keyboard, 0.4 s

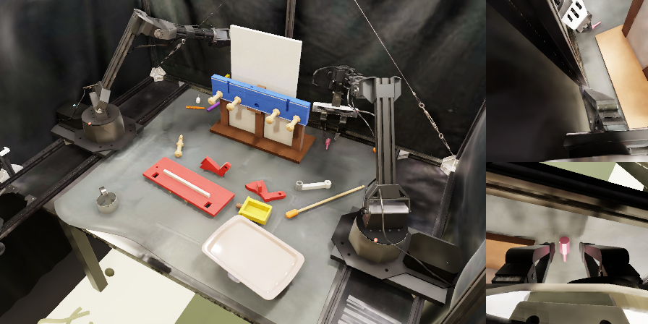R 304 832 1039, -10 93 -37, 96 0 -27, 32. L 139 736 1223, 71 66 -25, -56 31 -77, 34. Camera 855, 0 68 74, 100 0 0

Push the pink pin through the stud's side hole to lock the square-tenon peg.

R> f5 s1
